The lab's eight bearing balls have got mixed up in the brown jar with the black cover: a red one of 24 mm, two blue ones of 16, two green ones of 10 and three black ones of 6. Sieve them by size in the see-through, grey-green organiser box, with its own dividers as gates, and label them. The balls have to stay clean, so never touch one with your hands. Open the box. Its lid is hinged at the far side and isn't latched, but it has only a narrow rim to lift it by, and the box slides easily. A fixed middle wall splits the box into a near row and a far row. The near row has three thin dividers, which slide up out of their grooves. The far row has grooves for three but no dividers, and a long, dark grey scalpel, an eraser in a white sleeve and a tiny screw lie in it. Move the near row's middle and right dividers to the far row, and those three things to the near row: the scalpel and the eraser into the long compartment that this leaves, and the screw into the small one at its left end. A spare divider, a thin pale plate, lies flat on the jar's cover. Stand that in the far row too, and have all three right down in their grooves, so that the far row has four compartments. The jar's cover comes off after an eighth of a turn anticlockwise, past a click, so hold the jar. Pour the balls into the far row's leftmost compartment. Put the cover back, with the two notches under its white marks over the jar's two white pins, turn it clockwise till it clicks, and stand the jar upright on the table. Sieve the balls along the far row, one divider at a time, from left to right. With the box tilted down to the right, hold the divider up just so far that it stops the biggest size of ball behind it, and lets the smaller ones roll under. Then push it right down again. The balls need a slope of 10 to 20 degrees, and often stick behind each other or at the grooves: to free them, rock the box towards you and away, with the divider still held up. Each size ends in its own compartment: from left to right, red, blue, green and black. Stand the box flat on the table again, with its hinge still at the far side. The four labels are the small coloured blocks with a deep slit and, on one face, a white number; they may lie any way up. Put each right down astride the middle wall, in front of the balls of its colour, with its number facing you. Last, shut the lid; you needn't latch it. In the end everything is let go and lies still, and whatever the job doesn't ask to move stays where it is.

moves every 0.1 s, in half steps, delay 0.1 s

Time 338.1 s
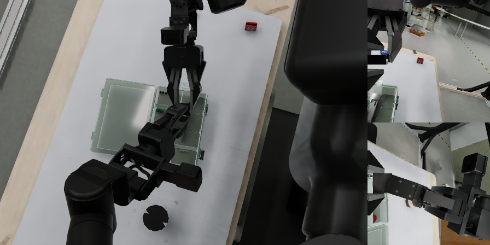C577 R500733315501545411402517508030e581683382 L500731311549544575510583445025e476649213

L500500500500500500488
L500500500499500502490
L500500500499500502491
L500500500500500500492
L498500499500500500495
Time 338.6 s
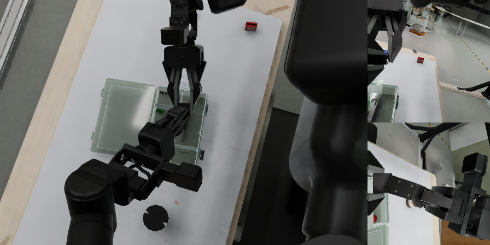C577 R500733315501545411402518508030e581683382 L500731311549545575510583445014e476649213

L498500499500500500495
L500500500500500500504
hold
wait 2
R500500500500500500519
R500500500500500500519
